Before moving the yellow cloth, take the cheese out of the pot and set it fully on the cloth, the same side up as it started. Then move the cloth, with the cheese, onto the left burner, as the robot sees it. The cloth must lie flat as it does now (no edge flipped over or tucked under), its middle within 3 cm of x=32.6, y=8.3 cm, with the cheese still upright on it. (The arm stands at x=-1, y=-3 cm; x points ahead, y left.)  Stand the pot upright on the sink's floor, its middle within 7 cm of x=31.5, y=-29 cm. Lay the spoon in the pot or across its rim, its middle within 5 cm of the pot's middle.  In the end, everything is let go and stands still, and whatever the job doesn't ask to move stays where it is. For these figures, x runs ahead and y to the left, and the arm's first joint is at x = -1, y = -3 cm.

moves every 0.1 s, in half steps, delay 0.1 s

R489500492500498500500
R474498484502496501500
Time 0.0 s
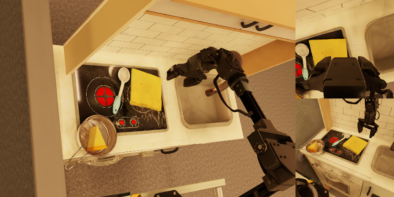C551 R634651323500600497401500514056

R456500472502492501500
R443498460504488501500
R430496458507486500500
R428494456506488502500
R431496456504486501495
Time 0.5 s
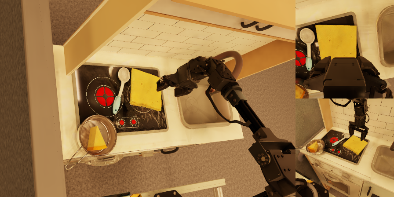C551 R625653314500600495400501508056

R431496456504486501495
R431498456506486502495
R431498456506486502500
R430498453504486501500
R430498453506486502500
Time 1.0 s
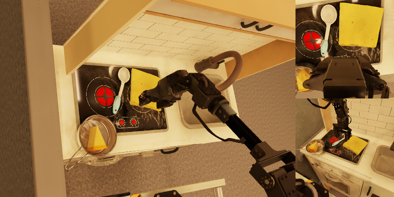C551 R611654303501600495400501499050

R430500453505486503500
R432498454505486503500
R431498452503486502495
R431500452503484502495
R454498468503488502500
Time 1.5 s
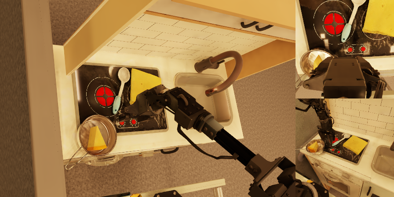C551 R596655293502600496401501489047

R459500471503490502500
R461502472505492503500
R459504468505490503500
R470502476503492502500
R476504483503492502500
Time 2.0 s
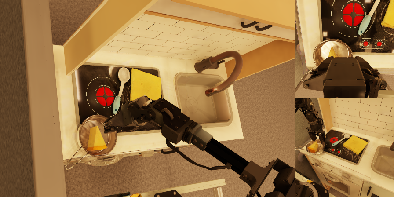C551 R588656287502600497402501482046

R479508488503496502500
R482510485
R483508486502496501500
R485510487
R484510488502496501500
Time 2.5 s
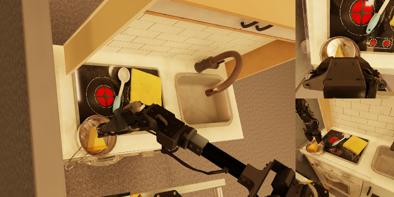C551 R584657284501600498402500480046

R485510487
R488508489502496501500
R493504493
R496504495
R496504495
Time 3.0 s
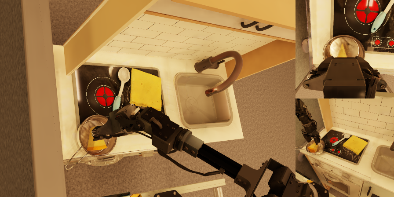C551 R583658283501600498402500478046

R495502497
R495502497
R497500498
hold
hold
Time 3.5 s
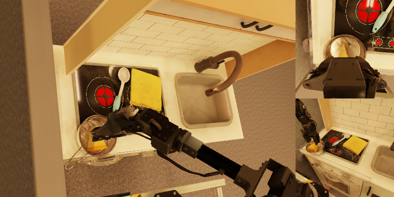C551 R582659283500600499403500477046

hold
R500508500
R500518500
R501532498
R501542498
R502538497
R501528498
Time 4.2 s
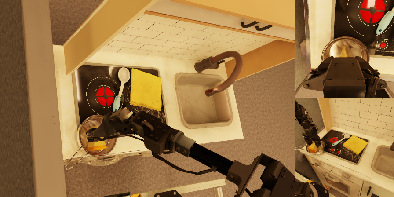C551 R582665283500600500403500477046

R500514500500500500460
R501504498500500500460
R501500498498500499469
R500500500498500499479
R500500500500500500480
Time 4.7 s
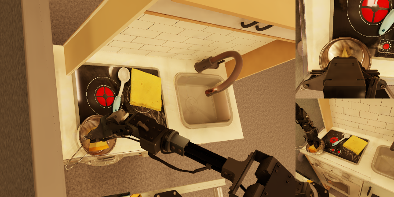C551 R582667283500600500403500477022

R500500500500500500480
R500492500
R500482500
R499462502
R500446500
R498436503
R494436505
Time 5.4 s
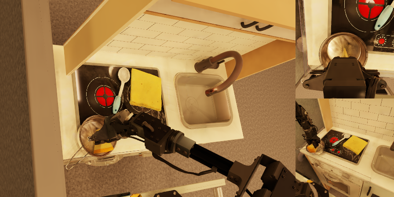C551 R583663281502600497403502477022

R494456505
R495478507
R498490503
R498490503
R498492503
R498492503
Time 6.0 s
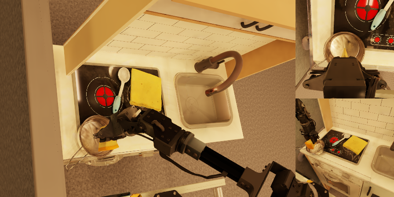C551 R583657282501600498403501477022

R498494503
R499494502
hold
hold
hold
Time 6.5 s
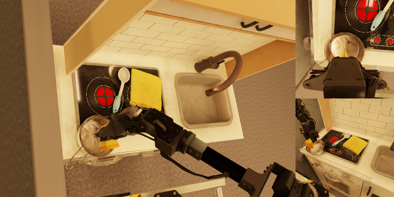C551 R583656282501600498403501477022

hold
R510500510500510500490
R518502520500520500490
R533502533500532500490
R543504543500540500490
R551506549498544499490
R550506550498542499490
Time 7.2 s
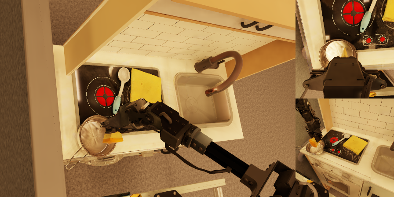C551 R587655287500600499400500497022

R551506549498544499490
R552510544498544499490
R552510544498544499490
R552510544497544500490
R554510545497542500490
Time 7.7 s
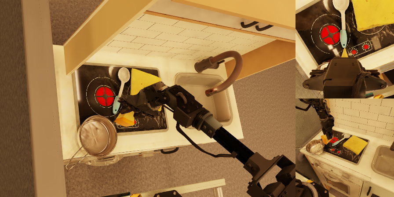C551 R597655298499600501405499532022

R552512544496544499490
R552512544496546499490
R550512543498544499490
R553512543498542499490
R554512541497542500490
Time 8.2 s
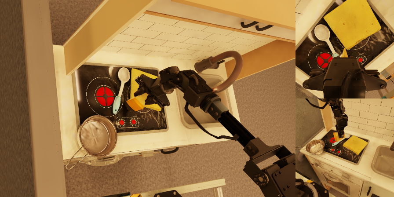C551 R608655309499600501423499564022

R551514539497542500490
R548514536496544499490
R541516532496544499490
R539518528497542500490
R537524524497536500490
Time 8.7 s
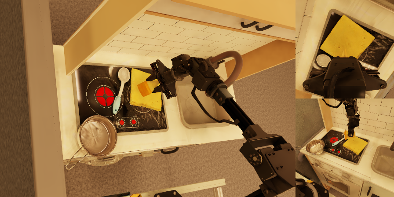C551 R617656318499600501451499587022

R534528521497530500490
R526526516497522500490
R519528508497514500490
R512526504497508500490
R507526500497506500490
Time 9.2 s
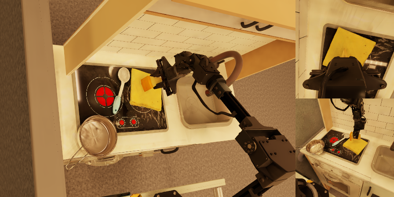C551 R622661322500600499467501594022

R507526500500506500490
R508524503500506500490
R509524501
R507526500500506500490
R507518500
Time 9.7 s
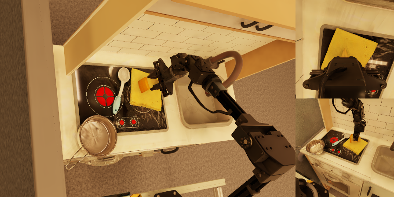C551 R622664322500600499470501595022

R508512499
R507510500
R508510499
R508510499
R508510499
R506506499
